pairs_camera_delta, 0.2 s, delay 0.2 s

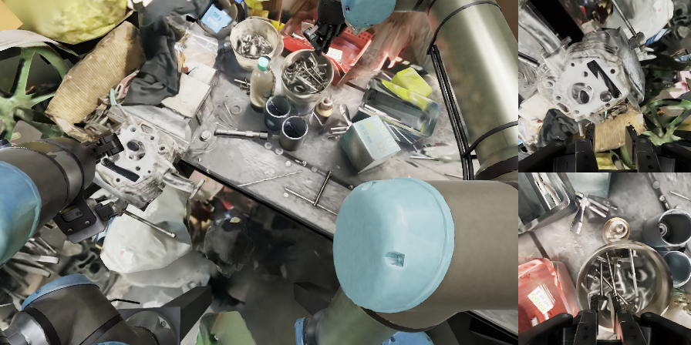R 155 -309 726, -3 28 96, -83 53 -19, 16. L -277 -33 473, -27 -21 94, -89 43 -15, 35. Camera 815, 3 -28 -96

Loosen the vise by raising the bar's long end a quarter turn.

R: position x=+0 y=-1 z=-8 grip=+1 | L: position x=+60 y=+69 z=+31 rotation rx=+1.8 ry=-6.1 rz=-16.2 grip=+1
